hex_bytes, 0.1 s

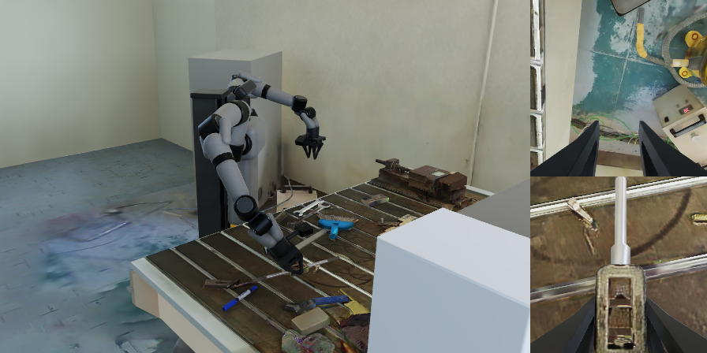R 93 766 1302, 49 83 27, 46 1 -89, 36. L 209 681 2129, 0 100 -1, -78 1 62, 31. Base. Camera 822, 0 34 94, 100 0 0

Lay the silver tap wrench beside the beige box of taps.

7EC7FF7EE7F97FF80AFFF800800800800800800A48800800800
